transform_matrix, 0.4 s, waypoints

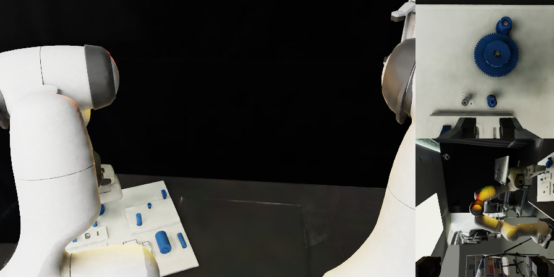R 401 -310 615, -40 91 -10, 4 -10 -99, 78. L 461 406 68, 2 0 -100, 38 -93 1, 21. Camera -387 31 880, 84 3 -54, 4 -100 0
right matrix: 0.915 0.040 -0.402 0.401 0.404 -0.097 0.910 -0.310 -0.002 -0.994 -0.105 0.615; gripper: 0.078
left matrix: 0.926 0.376 0.024 0.461 0.377 -0.926 0.001 0.406 0.023 0.008 -1.000 0.068; gripper: 0.021

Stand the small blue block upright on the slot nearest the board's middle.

right matrix: 0.915 0.041 -0.402 0.401 0.404 -0.097 0.910 -0.310 -0.002 -0.994 -0.105 0.615
left matrix: 0.928 0.372 0.004 0.472 0.371 -0.928 0.005 0.403 0.006 -0.003 -1.000 0.061; gripper: 0.022
